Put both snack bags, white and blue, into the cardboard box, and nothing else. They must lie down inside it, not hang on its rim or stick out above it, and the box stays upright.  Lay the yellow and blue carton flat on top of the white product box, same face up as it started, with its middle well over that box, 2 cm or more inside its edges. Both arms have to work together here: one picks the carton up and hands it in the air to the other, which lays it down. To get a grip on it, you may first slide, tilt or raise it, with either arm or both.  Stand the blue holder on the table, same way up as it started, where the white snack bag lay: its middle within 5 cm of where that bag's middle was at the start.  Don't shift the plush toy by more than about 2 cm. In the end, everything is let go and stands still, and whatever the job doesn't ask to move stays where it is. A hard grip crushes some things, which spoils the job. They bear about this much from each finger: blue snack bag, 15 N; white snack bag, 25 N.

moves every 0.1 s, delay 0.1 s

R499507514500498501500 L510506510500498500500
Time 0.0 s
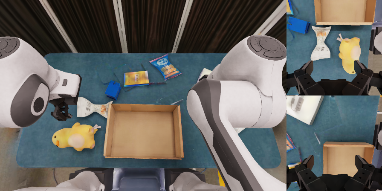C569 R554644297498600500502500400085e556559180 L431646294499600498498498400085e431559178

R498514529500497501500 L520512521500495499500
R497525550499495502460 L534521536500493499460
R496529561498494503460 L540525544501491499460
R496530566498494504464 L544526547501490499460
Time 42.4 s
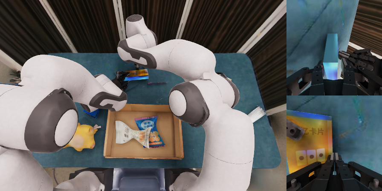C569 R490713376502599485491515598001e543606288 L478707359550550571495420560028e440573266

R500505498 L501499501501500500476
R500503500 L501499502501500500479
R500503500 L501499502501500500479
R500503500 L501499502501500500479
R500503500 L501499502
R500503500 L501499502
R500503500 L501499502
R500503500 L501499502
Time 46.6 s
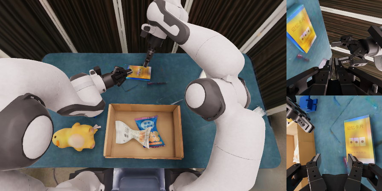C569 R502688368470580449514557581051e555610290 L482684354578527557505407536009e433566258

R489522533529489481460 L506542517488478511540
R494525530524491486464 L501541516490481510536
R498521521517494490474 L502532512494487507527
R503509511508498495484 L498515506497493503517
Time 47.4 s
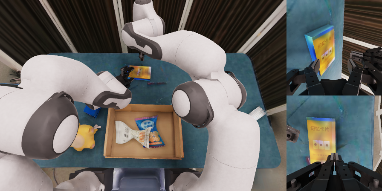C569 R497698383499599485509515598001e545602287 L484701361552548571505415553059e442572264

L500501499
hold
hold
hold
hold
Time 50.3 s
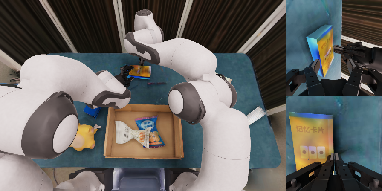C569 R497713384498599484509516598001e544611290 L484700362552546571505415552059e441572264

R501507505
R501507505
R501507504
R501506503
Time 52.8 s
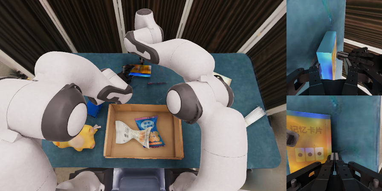C569 R497714386498599484509516598001e543614291 L484708370552546572505414551041e442579272

R500505500 L500499500500500500464
R500505499 L501499501500500500474
R500505499 L501499501500500500479
R500505499 L501499501500500500480
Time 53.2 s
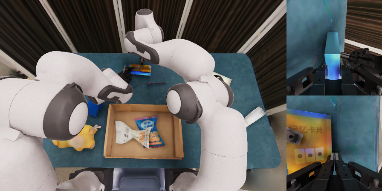C569 R498714386498599485509515598001e543614291 L484708370552546572505415552021e443579272

R500505499 L501499501500500500480
R500504499
R500504499
R500504499
R500504499
R500504499
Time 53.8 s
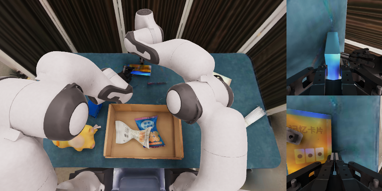C569 R498714386498599485509515598001e543613290 L485708370552547572505415552020e443579272

R500504499
R500504499
R500504499
R500504499
R500504499
R500504499
R499504499
R500495500
R500485502
R500467502497501501499 L499496497
R501453502496502502499 L497494492
R506447498493504504540 L497485486500502500490
R507449493491505506540 L498478483501503499490
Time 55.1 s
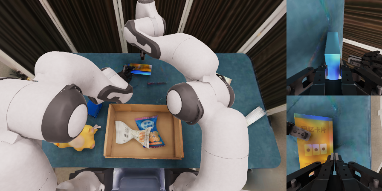C569 R499697387495598479512521597005e544611290 L485704369552546572505414551020e442576269

R511457483485508510540 L498473479504506498490
R513461475480511513540 L499470476506509497490
R516474470477513515536 L501471475509515495490
R515484469477513515527 L502472475511519494490
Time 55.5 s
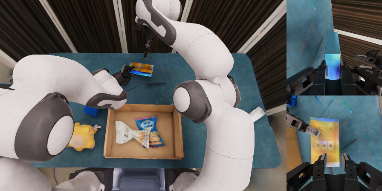C569 R505681377474586456521549584042e551612291 L486691361564536568508409541020e439570262

R512489468477513515517 L502478479512520493490
R512488470477513515508 L501482481512520494490
R513487474477513515500 L504483482512520494490
R513489476477513515500 L503485481511519494490
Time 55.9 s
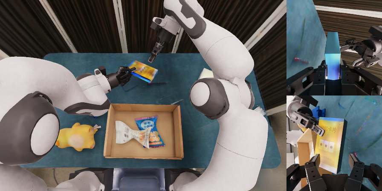C569 R511676364447558438521580557060e564614291 L489681353585517549508402520020e433568261

R511490479477514515500 L503486482511518495490
R511489480477514515500 L503486483511518495490
R510489483479512514500 L503487484510516495490
R509491485481511513500 L502489484509515495490
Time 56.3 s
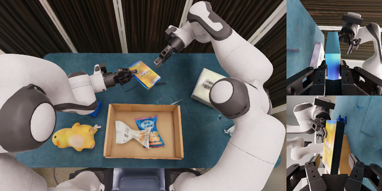C569 R516673356428527436512596526060e577616289 L491675346595505530504400504020e430570263

R505493490485508510500 L501493487507511497490
R504494493489507507500 L501494491505508497490
R501495498495503503500 L500499496502504499490
R499496499 L499502498
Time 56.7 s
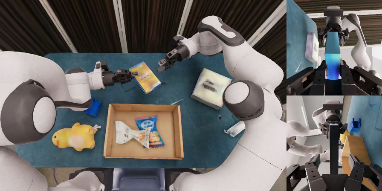C569 R519671352418504442501600505060e585617286 L492671342599498515499400494020e429572266

R499497501 L498503500
R500498501 L498501499
L498501499
hold
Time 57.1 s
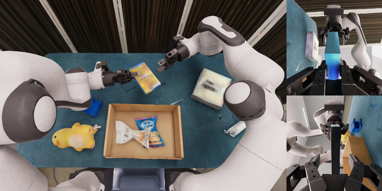C569 R518671353418504442501600505060e586616286 L492671342599498514499400494020e429572266

hold
hold
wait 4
R490501493
R479502486
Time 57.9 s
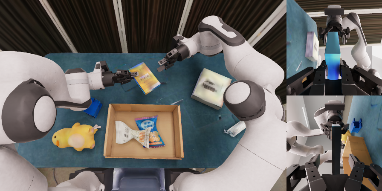C569 R518671352419504442501600505060e586616286 L491671342599498514499400494020e428572266

R472503481
R474501481
R480501484501501500460
R482502486500501500460
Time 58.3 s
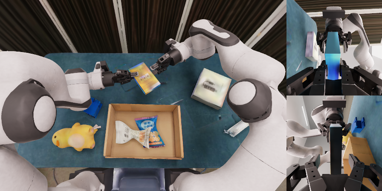C569 R508672345419504441501600505058e585610284 L491671342599498514499400494020e428572266

R490501492500501500460
R497500498500501500460
R502499501500501500464
R501500500500501500474
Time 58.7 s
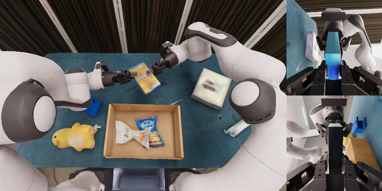C569 R504672343419504442501600505023e585607284 L491671342599498514499400494020e428572266

R500500499500500500479
R500500499500500500480
R500500500500500500480
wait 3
L499500500500500500540
L498500500500500500540
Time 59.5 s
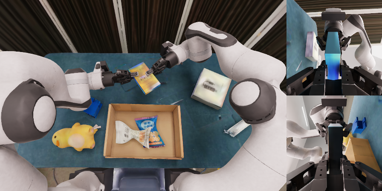C569 R504672343419504442501600505020e585607284 L491671342599498514499400494021e428572266

L499500500500500500540
L499500499500500500540
L484501497500500500540
L468501495500500500537
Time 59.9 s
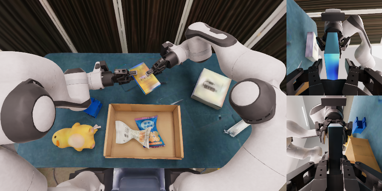C569 R504672343419504442501600505020e585607283 L490671342599498515499400494053e427572266

R512500500500504498490 L451495492500500499527
R523500500500507497490 L449489491500500500518
R544500498501512495490 L457476492500501500509
R553501497500515493490 L464466494
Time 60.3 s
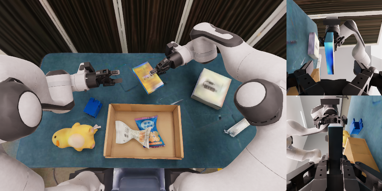C569 R511672343415507448505600505020e588602280 L471668339599498515499400493085e421570263

R558503498500518492490 L477470496
R557503497500517492490 L485480496
R557506498500517492490 L496493497
R557506498500517492490
